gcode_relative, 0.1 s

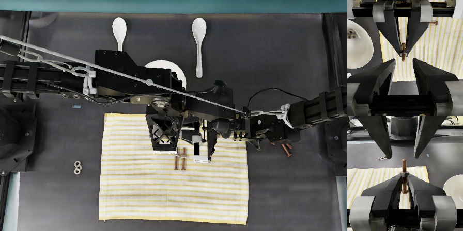R 3 27 103, 0 99 -12, 100 0 -1, 4. L 2 29 153, -1 -1 -100, -100 0 1, 24. Camera -162 6 797, 27 1 -96, 2 -100 -1

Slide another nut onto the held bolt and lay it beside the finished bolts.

T1 G91 G1 X-4.7 Y-5.9 Z1.9 A-1.9 B2.4 C0.1 S0.0
T2 G91 G1 X-2.2 Y10.0 Z0.8 A0.2 B-0.1 C-1.5 S25.3
